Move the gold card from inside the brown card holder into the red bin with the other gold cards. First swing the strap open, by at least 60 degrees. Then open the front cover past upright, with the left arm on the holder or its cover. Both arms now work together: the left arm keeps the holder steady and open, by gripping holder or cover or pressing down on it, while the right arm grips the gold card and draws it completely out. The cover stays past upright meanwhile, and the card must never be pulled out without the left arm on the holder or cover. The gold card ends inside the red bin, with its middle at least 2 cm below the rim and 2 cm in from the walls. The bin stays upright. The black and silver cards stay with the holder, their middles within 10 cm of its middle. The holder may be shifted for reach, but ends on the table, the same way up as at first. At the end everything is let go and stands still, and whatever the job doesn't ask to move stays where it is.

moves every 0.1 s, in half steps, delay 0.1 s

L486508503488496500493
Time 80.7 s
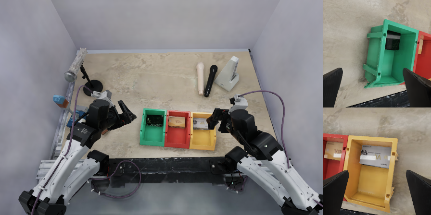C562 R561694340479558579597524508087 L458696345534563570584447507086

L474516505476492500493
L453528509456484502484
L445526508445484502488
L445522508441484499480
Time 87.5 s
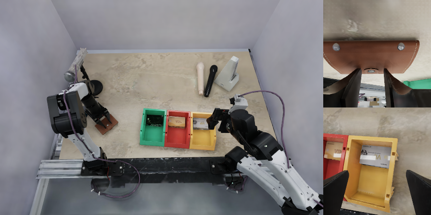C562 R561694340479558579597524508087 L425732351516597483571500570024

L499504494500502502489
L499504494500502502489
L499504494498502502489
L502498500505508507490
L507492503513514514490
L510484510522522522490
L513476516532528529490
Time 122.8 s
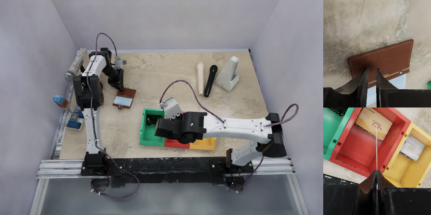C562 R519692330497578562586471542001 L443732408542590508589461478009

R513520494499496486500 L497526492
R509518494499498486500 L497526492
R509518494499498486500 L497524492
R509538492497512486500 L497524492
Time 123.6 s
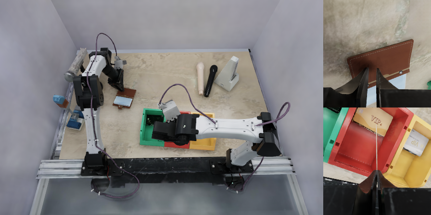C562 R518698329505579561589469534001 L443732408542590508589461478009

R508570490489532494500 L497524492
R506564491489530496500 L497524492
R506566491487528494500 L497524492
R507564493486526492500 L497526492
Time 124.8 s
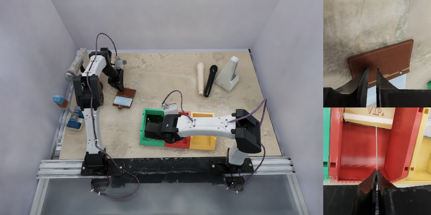C562 R518712330520582553595471508001 L443732408542590508589460478009

R504530489490506492500 L497524492
R504520487491504494500 L497524492
R504518489493502495500 L497524492
R504518489493502493500 L497524492
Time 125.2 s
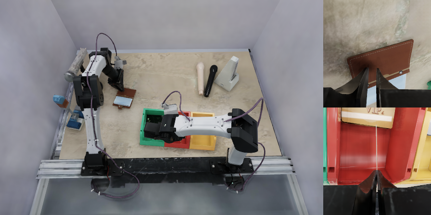C562 R518715331523583551595470505001 L443732408542590508589460478009

R504518489493502493500 L497524492
R504518489493502493500 L497524492
R504518489493502493500 L497524492
R504518489493502493500 L497524492
R504518489493502493500 L497526492
R504518489493502493500 L497524492
R504516491493502493500 L497524492
R503510493495500497500 L497524492
R503502495 L497524492
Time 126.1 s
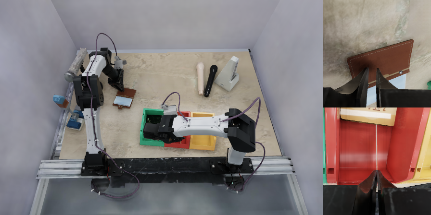C562 R518717330525583549595469505001 L443732408542590508589460478009

R501500496 L497524492
R501500496 L497524492
R501500496 L497524492
R501500496 L497524492
R501500496 L497524492
R501500496 L497524492
R502500498 L497524492
R504500497 L497524492
L497524492
L497524492
L497524492
R502498498498500498530 L497524492
R502498498498500498530 L497524492
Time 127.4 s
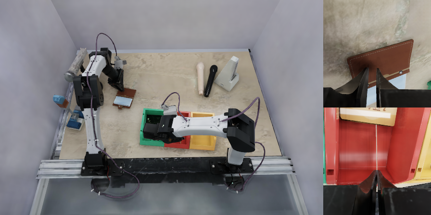C562 R518717330525584549595469505001 L443732408542590508589460478009

R502498500500500498525 L497524492
R502496502 L497524492
R503496504 L497524492
R503496504 L497524492
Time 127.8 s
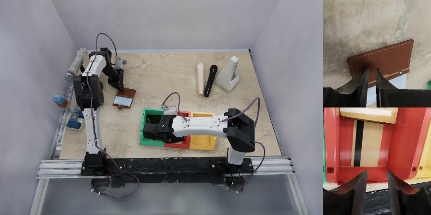C562 R518717329525585547595469505030 L443732408542590508589460478009

R503496504 L497524492
R500480498 L497500492
R496466491 L497476492
R493432485 L494448489
R490404479 L489418484
R495396483 L486404480
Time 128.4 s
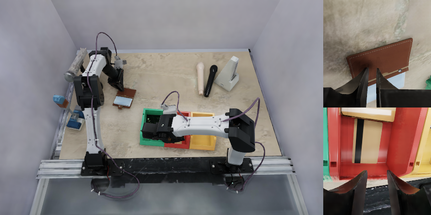C562 R517713328524585547595470505030 L443730408542591506589460479009

R508400486501500494500 L482402479
R519434492500500490500 L484426479
R523462494502500489500 L487440482
R522484496502500489500 L489456486
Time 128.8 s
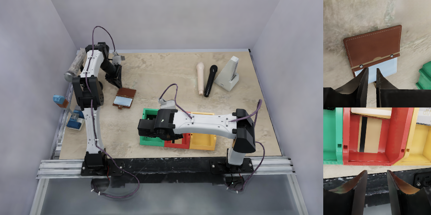C562 R515700326523585547596472505030 L442722407542591504589460479009

R514488497503500493500 L492460491
R508490501 L493462497508500499500
R506490501 L494462499508500499500
R504490501 L492462499508500499500
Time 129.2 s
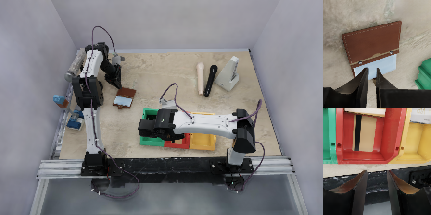C562 R516700326525585547595469504030 L442722405542591502589459479009

R504490501 L494462499508500499500
R504490501 L494462499508500499500
R504490501 L494462499508500499500
R502490502 L494462499508500499500
R502492502 L494462499508500499500
R500492502 L494462499508500499500
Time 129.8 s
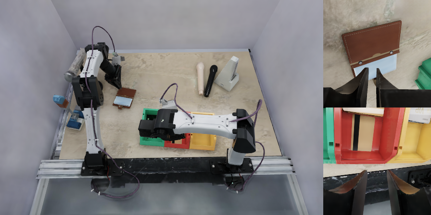C562 R517699325526585547595468504030 L442722405542591502589459479009

R498494502 L494462499508498499500
R498494502 L494464501508498499500
R499494504 L498472502506500499500
R499494504 L502486500
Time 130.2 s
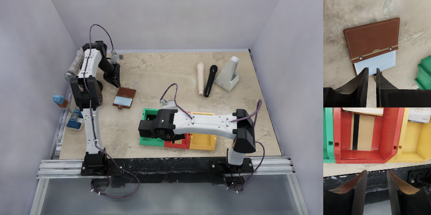C562 R517699325526584547595468504030 L441718405542591505589460478009

R499494504 L504496499
R499494504 L504498501
R499494504 L502498502
R499494504 L502498502
R499494504 L504498501
R499494504 L505496503
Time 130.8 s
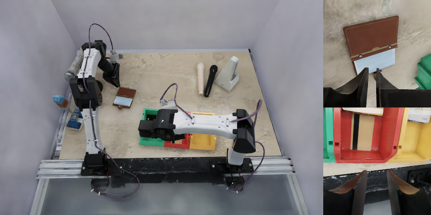C562 R517699325526584547595468505030 L440717405542591505589460478009

R499496504 L504498501
R499498504 L504498501
L503498504
L503498504
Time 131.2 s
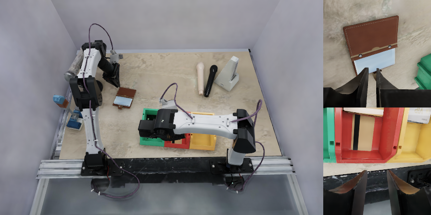C562 R517698325526584547595469505030 L440717405542591505589460478009

L505498503
L505498503
L503498504
L503498504
L505498503
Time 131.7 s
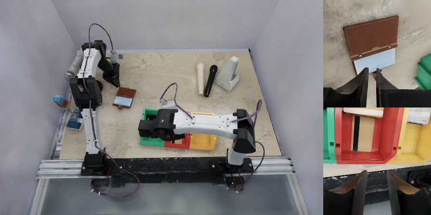C562 R517698326526584548595468504030 L440717405542591505589460478009

L503498504
L505498503
L503498504
L503498504
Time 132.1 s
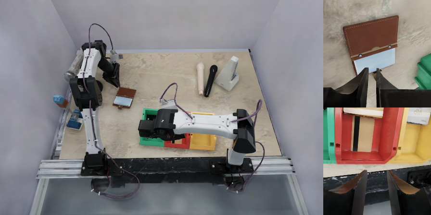C562 R517698326526584548595468504030 L440717405542591505589460478009

L503498504
L503498504
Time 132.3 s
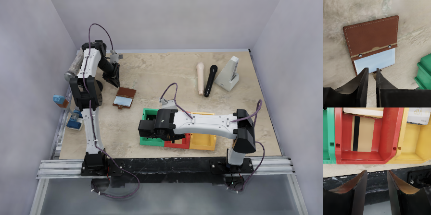C562 R517698326526584548595468504030 L440717405542591505589460478009

done
